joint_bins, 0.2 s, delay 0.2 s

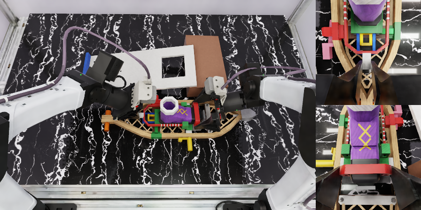R joints 2 107 56 -36 -68 -86, 297 -146 51, -2 92 -38, 100 2 -1, 82. L joints -31 103 63 -24 37 50, 294 44 58, 0 -70 -72, -100 -1 0, 13. Camera -10 -11 724, 45 -1 -89, 0 -100 1

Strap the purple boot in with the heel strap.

128 128 128 128 128 128 207 127 128 128 129 128 127 0
